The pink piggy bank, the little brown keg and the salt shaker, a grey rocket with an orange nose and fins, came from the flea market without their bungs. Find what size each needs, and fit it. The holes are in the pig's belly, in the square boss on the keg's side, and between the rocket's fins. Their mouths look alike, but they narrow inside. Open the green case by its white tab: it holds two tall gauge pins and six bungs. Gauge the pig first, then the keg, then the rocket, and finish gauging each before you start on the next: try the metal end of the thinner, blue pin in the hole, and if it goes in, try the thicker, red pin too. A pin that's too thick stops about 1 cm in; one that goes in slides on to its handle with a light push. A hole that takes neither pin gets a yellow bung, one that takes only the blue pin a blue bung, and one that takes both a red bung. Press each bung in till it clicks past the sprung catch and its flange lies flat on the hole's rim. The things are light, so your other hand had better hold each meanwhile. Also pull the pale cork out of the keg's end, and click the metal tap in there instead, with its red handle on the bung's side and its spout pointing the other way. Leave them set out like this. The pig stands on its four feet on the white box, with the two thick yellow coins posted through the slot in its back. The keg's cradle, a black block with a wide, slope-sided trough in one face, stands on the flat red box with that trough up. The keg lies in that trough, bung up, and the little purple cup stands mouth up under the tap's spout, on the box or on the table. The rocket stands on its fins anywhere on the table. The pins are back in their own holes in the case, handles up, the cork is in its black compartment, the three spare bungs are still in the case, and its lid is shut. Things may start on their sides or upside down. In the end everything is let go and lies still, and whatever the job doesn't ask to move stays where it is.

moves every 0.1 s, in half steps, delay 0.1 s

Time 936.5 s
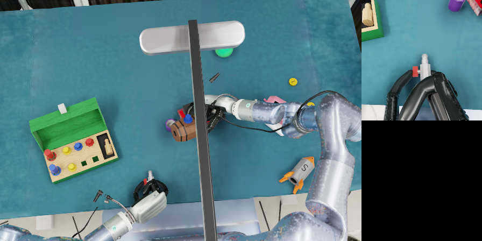C569 R510807359422527443453536581063e585714328 L476827323493580560599500510030e404753274

L476446522503530526490
L469438527503532526490
L460428540505532527490
L457422544503532526490
L459418550505532527490
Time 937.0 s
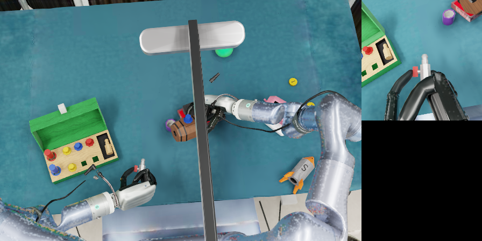C569 R510807359422527443453536581063e585714328 L469811330493577563596522485030e396726289

L460416554507534525490
L466416557509534525490
L474416560509536525490
L488426555510536523490
L499434552512536523490
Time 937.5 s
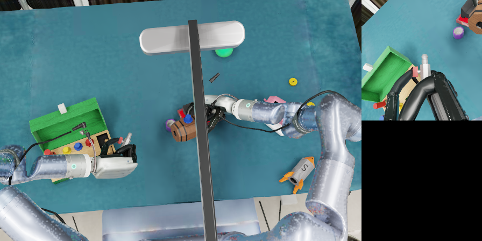C569 R510807359422527443453536581063e585714328 L460791344495574568582542460030e406694301

L514452540510536523490
L524464537512536523490
L536488522512534523490
L543502515512532521490
L548524501512532521490
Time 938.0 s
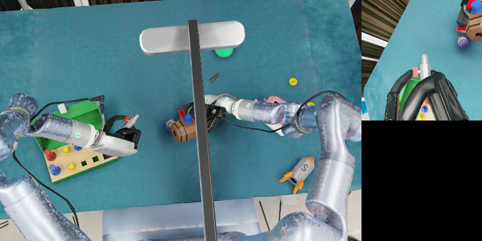C569 R510807359422527443453536581063e585714328 L466782353502567575556561444030e419683307

L551536493514532522490
L550548481514532522490
L542550480514528520490
L528536487509518513490
L521530488509516513490
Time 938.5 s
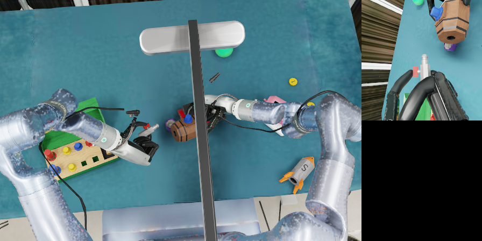C569 R510807359422527443453536581063e585714328 L477791351511559580529575441030e429683312

L519532488511518513490
L520532486509518513490
L513522493507512509490
L513516495507512511490
L512514497509514513490
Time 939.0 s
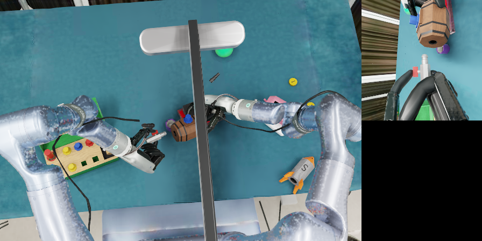C569 R510807359422527443453536581063e585714328 L482797349516554583514582444030e435684315

L514512497509514511490
L508514499509514511490
L504510498505508507490
L506506501
L510504503
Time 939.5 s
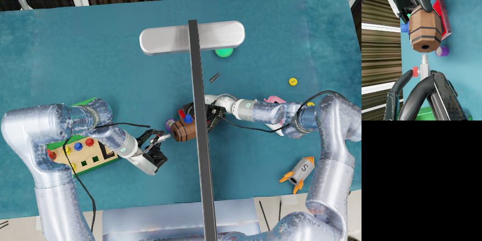C569 R510807359422527443453536581063e585714328 L485800349520550584503586449030e440684316

L512504505
L506502503
hold
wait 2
L504504502500504500490
L509508507498506500490
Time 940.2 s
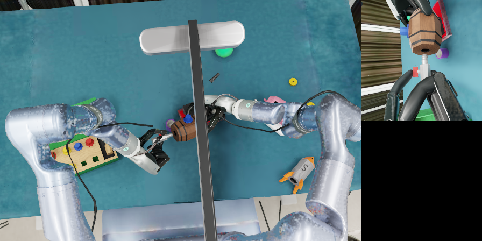C569 R510807359422527443453536581063e585714328 L486800350520550584502586449030e442685316

L511508507
L512506503
L508504501
L508504503
L512504505
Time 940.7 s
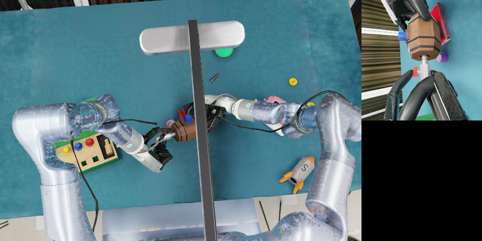C569 R510807359422527443453536581063e585714328 L489801351522551583501585448030e444686318

L508502503
L508502503
L510504505
L512504505
L510502505
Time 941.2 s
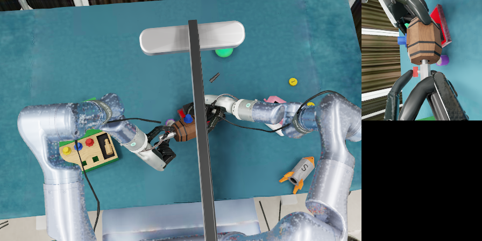C569 R510807359422527443453536581063e585714328 L491802352522551583501585448030e446687318

L512502505
L512502505
L510502505
R496498500 L512502505
R494498497 L514502505
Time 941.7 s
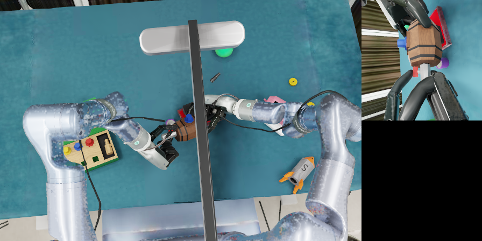C569 R511807360422528443454536581063e585714328 L493803353522551583501585448030e448688319

R494496497 L515502508
R492494497 L517500508
R488492495 L500500500500500500490
R487492493 L500500500
R486492495
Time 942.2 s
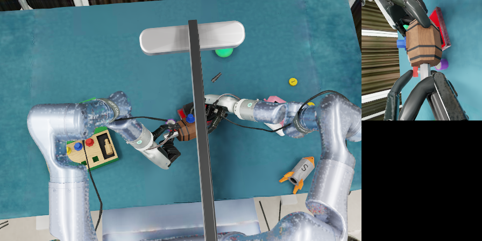C569 R512808360423529444455537581063e585714328 L494804353521552583501585447030e449689319

R488492497 L502500504
R488492497 L502500504
R488492497 L504498502
R488492497 L504496502
R488492497 L506498505
R488492497 L508498505
R488492495 L512500505
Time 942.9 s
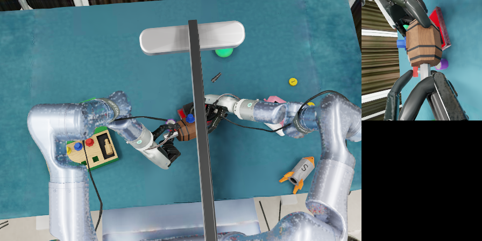C569 R512808360422529444455537581063e585714328 L494803354521552583500585447030e449689319

R486492495 L514500505
R486490495 L517500508
R485490494499498506490 L519498510
R483488492499498506490 L500500500500500500490
R479486490499498508490 L500500500
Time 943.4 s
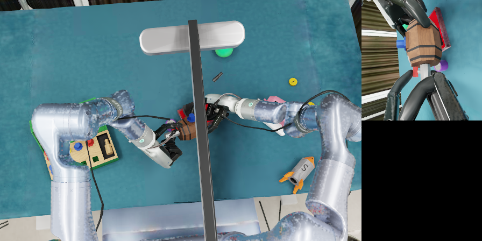C569 R513808361423530444456537581063e585714328 L495804354521552583500585447030e451690319

R481488492499498508490 L500498502
R483488494499498506490 L500498504
R483486494499498506490 L500496502
R483486494499498506490
R484488496 L502498504
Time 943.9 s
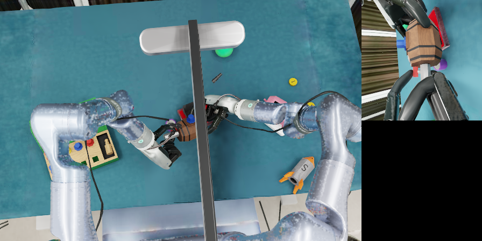C569 R512808360422529444455537581063e585714328 L494804353521553582500584446030e451690319

R484488496 L502498504
R484488496 L502498504
R484488496 L500498502502500500525
R484488496 L498496500502500500525
R484488496 L500494498500500500519
R496498498 L501494494500500500506
R513500513506508499490 L505490486
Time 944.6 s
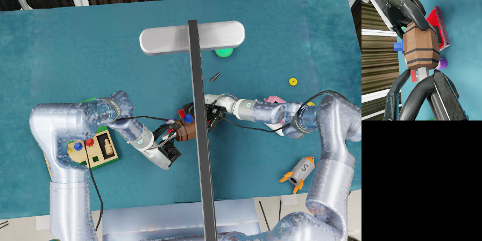C569 R510807359422527443453536581063e586714328 L494804353520553583500584446041e450688319

R527500531513514495490 L510486481
R536498556517518496490 L510484481
R533498568521516496490 L506484481
R519504564528512497490 L504486482497486494500
R508510557532506497490 L499490486489472487500
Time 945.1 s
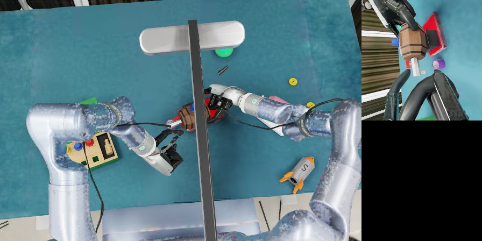C569 R515806370419539455461522589063e592717324 L496800348520553583501584446042e449685317

R502510538532504501490 L492496485488466485500
R501510524536500500490 L486498482488466485500
R501508510518502504490 L480500476487468487500
R504504504 L476502475487468487500e442512494
R506502501 L473504471486466484500
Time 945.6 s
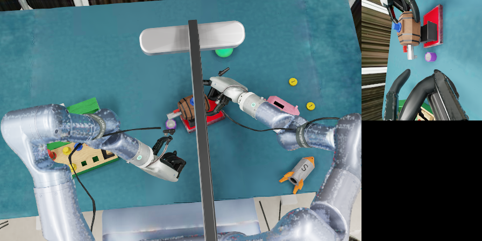C569 R515808377419548467462499592063e595728320 L493799342504560580528576441042e437686316

R506504499 L467506470486464484500
R504504498 L459508468486466484487
R504504500 L453508465485466486487
R504504500 L445510464485466486495
R504504500 L441510464486466484500
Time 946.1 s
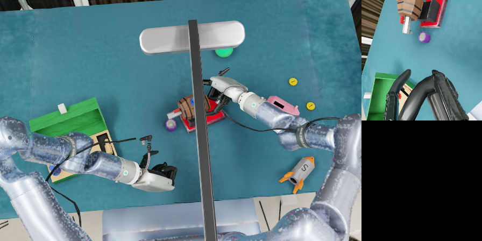C569 R515808377419548467462499592063e595729320 L485801333492570571554563444036e417692310

L435512467485466486500
L433510467485466486500
L456506479491478491500
L455506483493480491500
L442506480491476487500
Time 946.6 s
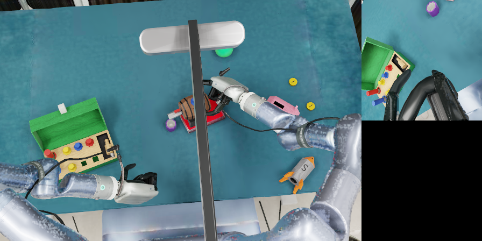C569 R516808377419548467462499592063e595729320 L471803326484579559574550454036e401698298

L444510482491480491500
L445508484491482491500
L437506485489478489500
L439508486491480493500
L443506490491480491500
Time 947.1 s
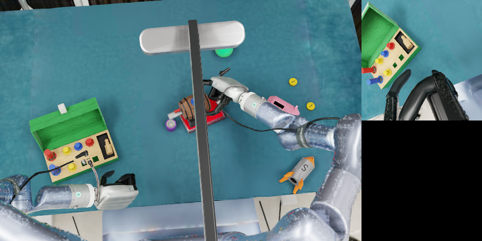C569 R516808377419548467462499592063e595729320 L456805322481585549586539466036e396699290

L434506493489476489500
L438506496491480491500
L440506498491482491500
L433506503489478489500
L441506502491480491500
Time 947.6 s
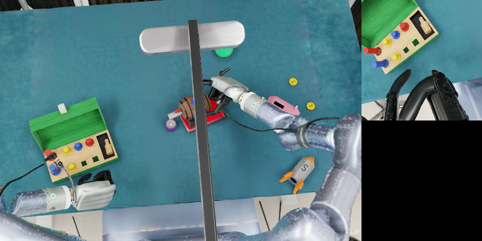C569 R516808377419548467462499592063e595729320 L440806321481591537594528480036e393700286

L445506506491480489500
L436506511489478487500
L447506511491482491500
L450506513491480491500
L444506518487476487500
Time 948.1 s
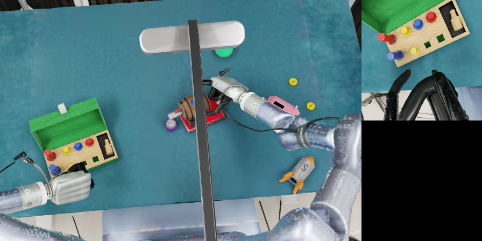C569 R516809377419548467462499592063e595729320 L425808324484595525598517496036e391704284

L454504515491482491500
L467504513493484491500
L464508514491480491500
L464508514491480493500
L481504506494490495500
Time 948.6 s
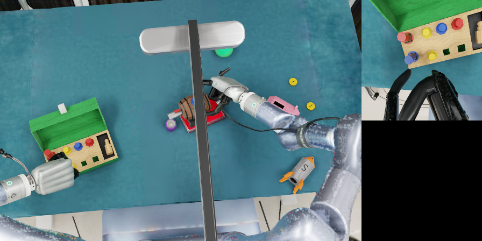C569 R516809377419548467462499592063e595729320 L414809329489598514599509513036e391709283

L485504507494490495500
L483508506493486493500
L483508508495486493500
L485506505495488493500
L489504505494492495500
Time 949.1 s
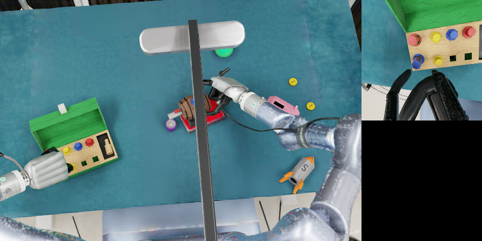C569 R516809377419548467462499592063e595729320 L410810331493600507597505524036e391712283

L489506505493486493500
L491508505491480491500
L490510503491480491500
L496508502494490495500
L498504500
